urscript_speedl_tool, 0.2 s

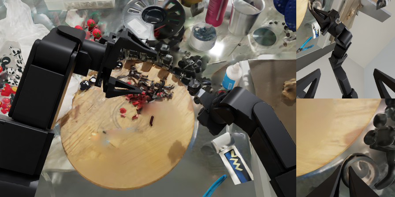R 155 799 395, -26 94 22, 67 1 74, 13. L -10 561 392, 94 31 -15, 34 -81 48, 91. Camera 820, 0 86 50, 100 0 0

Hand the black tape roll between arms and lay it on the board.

speedl(in_tool([0.003, 0.001, -0.002, 0.00, 0.01, 0.00]), a=5) # right
rq_move(255) # right
speedl(in_tool([0.000, 0.000, 0.000, 0.00, 0.00, 0.00]), a=5) # left
rq_move(21) # left
